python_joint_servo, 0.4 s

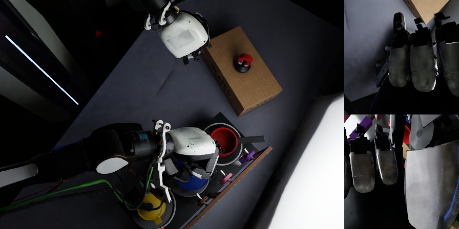R joints -7 -83 73 -22 -19 -86, 549 -8 163, 0 0 -100, -51 -86 0, 17, tips 45 92 67, 47 50 72, 22 74 7, 36 73 -8, 46 74 -26. L joints -9 -39 30 35 72 55, 332 274 200, -33 7 -94, 92 -18 -34, 91, tips 43 -127 68, 42 -7 73, 24 -71 8, 36 -69 -6, 50 -67 -21. Camera 542 -80 833, -16 23 -96, 82 58 0
right.servo_j([-0.126, -1.451, 1.272, -0.391, -0.326, -1.494])
right.gripper.move(0.017)
right.move_thumb(0.045, 0.092, 0.067)
right.move_index(0.047, 0.050, 0.072)
right.move_middle(0.022, 0.074, 0.007)
right.move_ring(0.036, 0.073, -0.008)
right.move_little(0.046, 0.074, -0.026)
left.servo_j([-0.158, -0.678, 0.530, 0.608, 1.261, 0.966])
left.gripper.move(0.091)
left.move_thumb(0.043, -0.127, 0.068)
left.move_index(0.042, -0.007, 0.073)
left.move_middle(0.024, -0.071, 0.008)
left.move_ring(0.036, -0.069, -0.006)
left.move_little(0.050, -0.067, -0.021)

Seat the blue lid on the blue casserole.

right.servo_j([-0.091, -1.474, 1.328, -0.167, -0.415, -1.665])
right.gripper.move(0.000)
right.move_thumb(0.045, 0.093, 0.067)
left.gripper.move(0.095)
left.move_thumb(0.043, -0.126, 0.068)
left.move_index(0.042, -0.008, 0.073)
